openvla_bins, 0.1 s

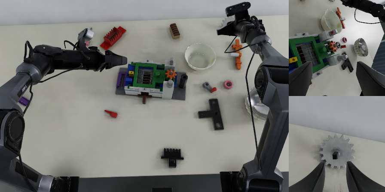R 373 -297 924, 10 -43 90, 96 -19 -19, 28. L -84 -113 719, 85 -5 52, 52 7 -85, 60. Camera 830, -2 -40 -92

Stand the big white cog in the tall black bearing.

129 128 128 128 128 128 70 128 128 128 128 128 128 153
